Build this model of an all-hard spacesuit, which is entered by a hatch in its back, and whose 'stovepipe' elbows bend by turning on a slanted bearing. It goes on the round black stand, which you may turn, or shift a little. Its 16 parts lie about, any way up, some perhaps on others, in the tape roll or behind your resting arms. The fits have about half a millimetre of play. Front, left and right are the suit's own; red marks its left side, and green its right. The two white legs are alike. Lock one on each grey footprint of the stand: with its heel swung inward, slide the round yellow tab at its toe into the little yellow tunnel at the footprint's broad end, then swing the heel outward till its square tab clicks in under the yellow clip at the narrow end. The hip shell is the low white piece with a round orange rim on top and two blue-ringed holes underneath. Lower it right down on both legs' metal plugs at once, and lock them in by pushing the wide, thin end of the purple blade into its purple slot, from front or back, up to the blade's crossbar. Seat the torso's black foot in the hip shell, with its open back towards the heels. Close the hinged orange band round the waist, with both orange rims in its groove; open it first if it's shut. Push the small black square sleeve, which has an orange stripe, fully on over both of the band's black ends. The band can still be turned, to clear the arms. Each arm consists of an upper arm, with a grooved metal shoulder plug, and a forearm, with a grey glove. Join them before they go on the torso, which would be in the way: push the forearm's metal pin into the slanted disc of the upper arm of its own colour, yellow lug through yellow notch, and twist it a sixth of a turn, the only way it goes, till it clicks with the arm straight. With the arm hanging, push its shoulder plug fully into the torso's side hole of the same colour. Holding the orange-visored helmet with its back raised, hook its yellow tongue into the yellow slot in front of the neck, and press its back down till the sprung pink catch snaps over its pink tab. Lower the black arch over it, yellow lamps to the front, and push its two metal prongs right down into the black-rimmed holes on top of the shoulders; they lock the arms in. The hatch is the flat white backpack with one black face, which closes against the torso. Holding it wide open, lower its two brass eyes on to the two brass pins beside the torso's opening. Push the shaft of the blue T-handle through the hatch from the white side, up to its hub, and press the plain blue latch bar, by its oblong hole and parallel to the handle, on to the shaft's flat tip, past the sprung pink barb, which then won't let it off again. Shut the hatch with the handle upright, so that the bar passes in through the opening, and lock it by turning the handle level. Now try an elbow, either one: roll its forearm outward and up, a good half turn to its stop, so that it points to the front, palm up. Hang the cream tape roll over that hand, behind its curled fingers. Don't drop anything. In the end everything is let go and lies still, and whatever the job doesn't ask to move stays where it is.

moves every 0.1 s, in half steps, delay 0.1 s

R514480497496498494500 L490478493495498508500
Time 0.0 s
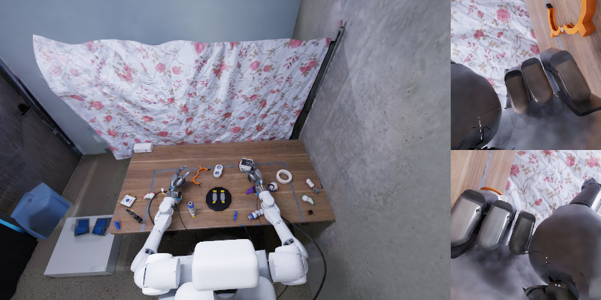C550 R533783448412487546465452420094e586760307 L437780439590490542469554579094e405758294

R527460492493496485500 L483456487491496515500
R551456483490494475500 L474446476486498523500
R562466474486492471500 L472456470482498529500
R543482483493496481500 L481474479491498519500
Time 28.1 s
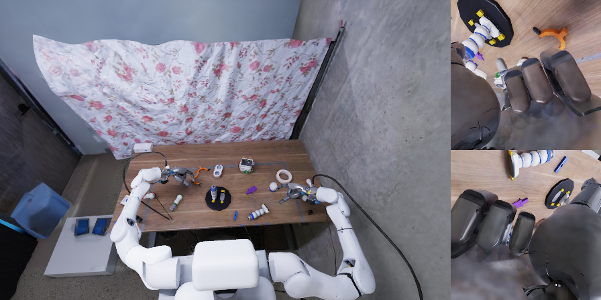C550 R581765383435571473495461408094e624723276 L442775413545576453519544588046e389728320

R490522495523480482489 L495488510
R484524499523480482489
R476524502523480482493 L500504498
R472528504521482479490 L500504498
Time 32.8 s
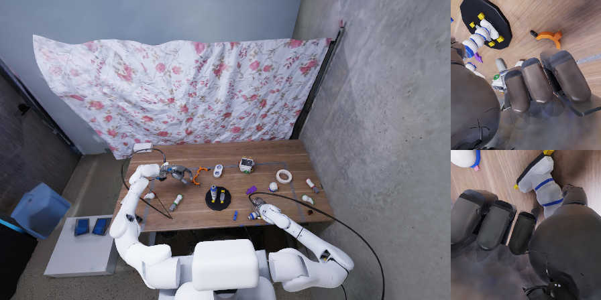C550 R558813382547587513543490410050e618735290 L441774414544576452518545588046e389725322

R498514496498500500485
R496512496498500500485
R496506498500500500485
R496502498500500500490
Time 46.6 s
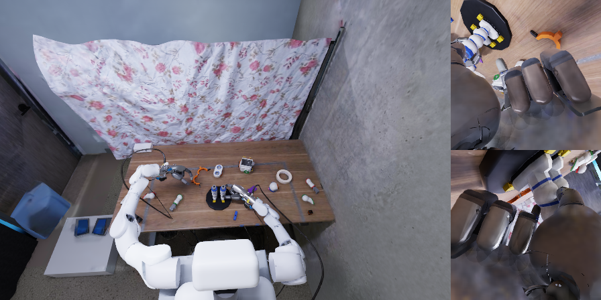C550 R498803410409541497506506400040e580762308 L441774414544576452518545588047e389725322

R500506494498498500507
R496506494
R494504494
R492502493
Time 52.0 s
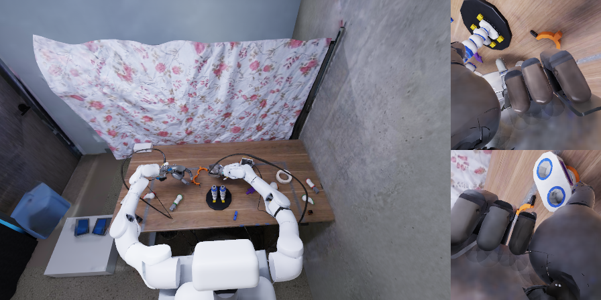C550 R485801453515572568597503476071e564728354 L441774414544576452518545588047e389725322

R497510510502498496500
R497506510
R498502506
hold
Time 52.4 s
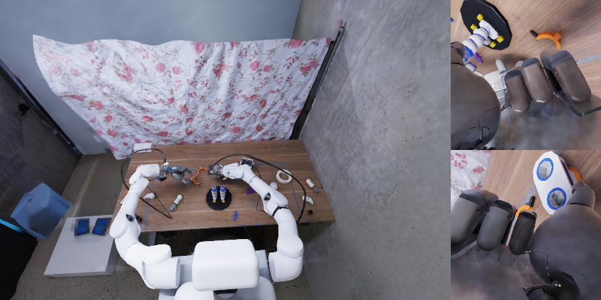C550 R484803454516571568597501476071e561727354 L441774414544576452518545588047e389725322

hold
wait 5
R501514508
R505526514
R507528513
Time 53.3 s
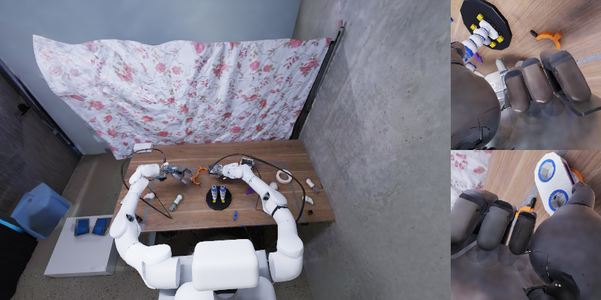C550 R485804456515571569597502477071e559727354 L441774414544576452518545588047e389725322

R505524510
R503518510
R503516508
R504512506
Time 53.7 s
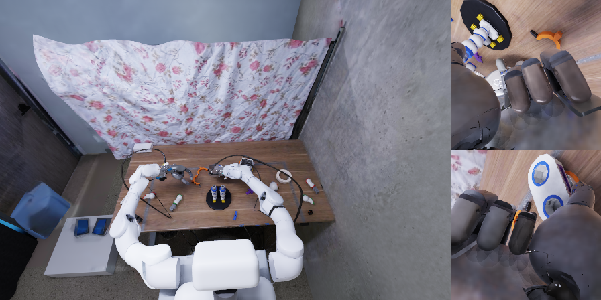C550 R485808458516571569597501477071e556726355 L441774414544576452518545588047e389725322

R502512506
R502510506
R500508500500500498486
R498506498500500498486
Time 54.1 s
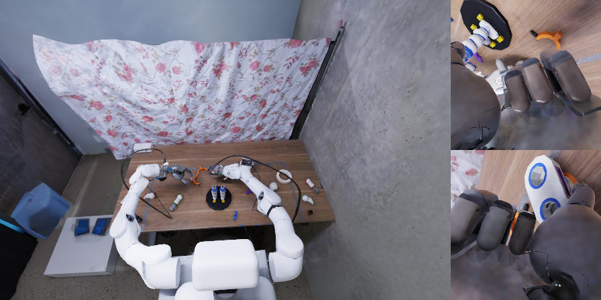C550 R486810459516571569597501476065e553726355 L441774414544576452518545588047e389725322

R498504496500500500485
R498504498500500500491
R500504498500500500460
R500504498500500500460
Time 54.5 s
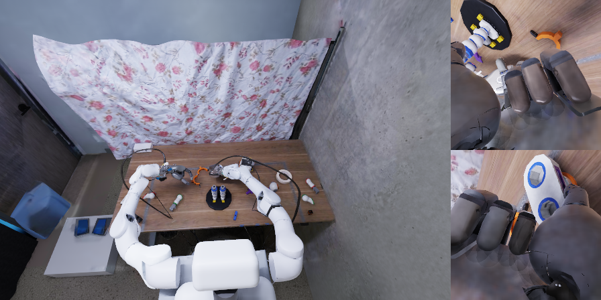C550 R485811459516571569597501477053e553726355 L441774414544576452518545588047e389725322

R500504498500500500460
R500504498
R502504498
R502504498
R502502498
R502502498
hold
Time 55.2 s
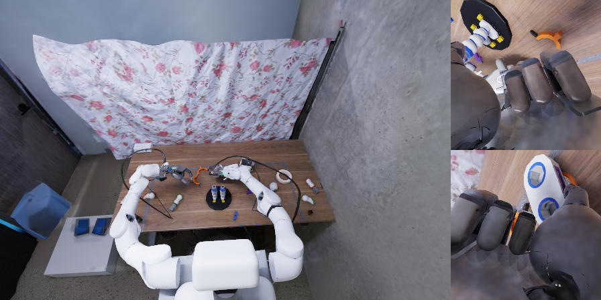C550 R485811459516570569597501477053e554726355 L441774414544576452518545588047e389725322

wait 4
R504474494496504506490
R509444491493508510490
R515432493491512519490
R515432491488516529490
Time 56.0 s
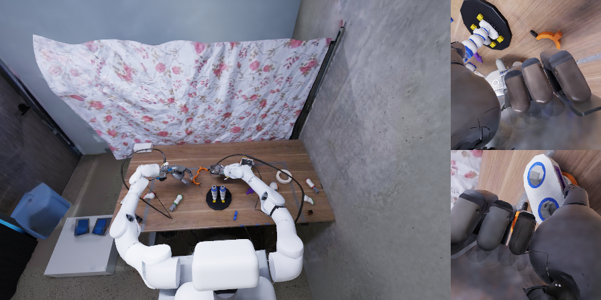C550 R487804456514576563596506471053e561728354 L441774414544576452518545588047e389725322

R523452488486520529490
R525462486484520529490
R523470484484520529490
R527472488486520529490
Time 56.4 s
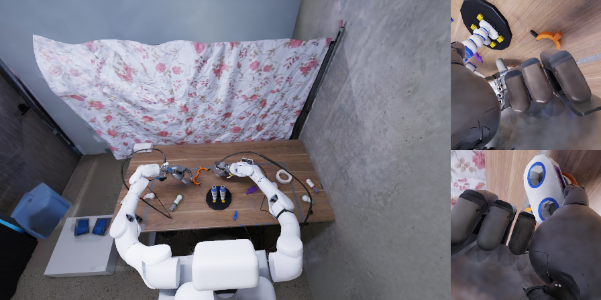C550 R491798451506586551588520456053e571731350 L441774414544576452518545588047e389725322

R527476486484520529490
R527478484484520529490
R527478484484520529490
R529480484484522527490
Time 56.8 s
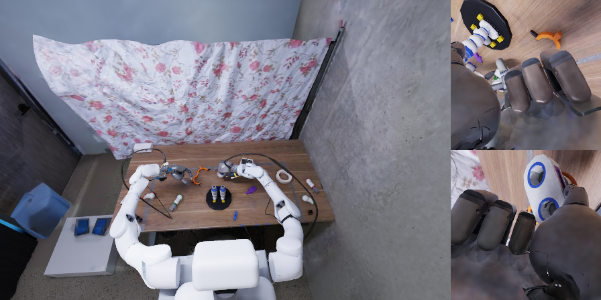C550 R496795446493592539576530442053e578737344 L441774414544576452518545588047e389725322

R531480486484522527490
R529480484484522529490
R531480482484522529490
R531480480484520527490
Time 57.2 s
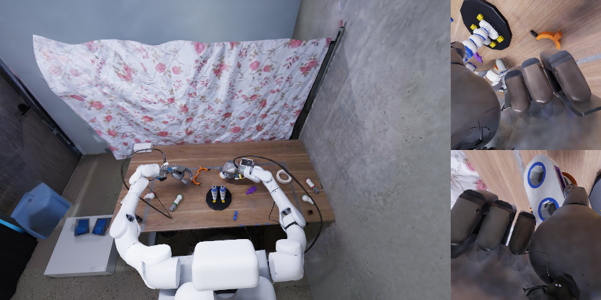C550 R501791441480594528560535428053e584743336 L441774414544576452518545588047e389725322

R533482482484520527490
R533482482484522527490
R533482480484522527490 L500500500500500500507
R532482478484522529490 L500500500500500500507
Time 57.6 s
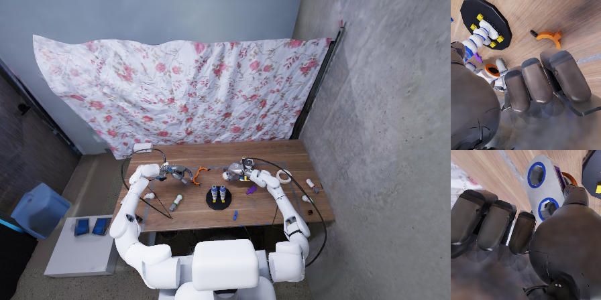C550 R507788436465591520542534416053e588748326 L441774414544576452518545588050e389725322

R534482478482522529490 L500500500500500500507
R536484478482522527490e524518447
R535482480484522527490e522516447 L500500500500500500505
R534484478484520525490
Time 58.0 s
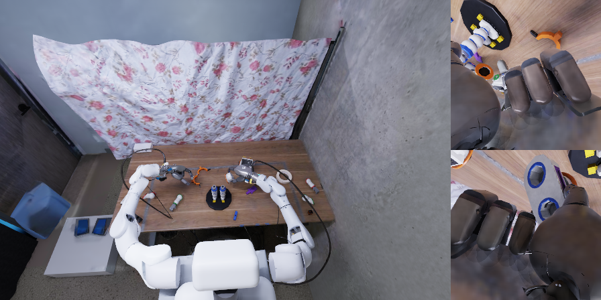C550 R513785431449585514522529407053e592753316 L441774414544576452518545588057e389725322

R532486476482520527490 L500500500500500500506
R534482476482522527490 L500500500500500500505
R534482476482522527490 L500500500500500500505
R532482476482522529490
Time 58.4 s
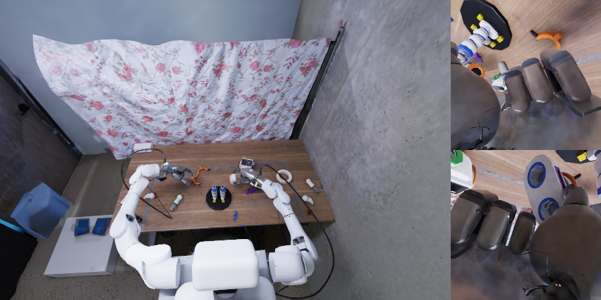C550 R518782425435575511504518402053e593757304 L441774414544576452518545588063e389725322

R532484476482522529490 L500500500500500500505
R530484476484520527490 L500500500500500500505
R530482476484520527490 L500500500500500500506
R532482478482522529490
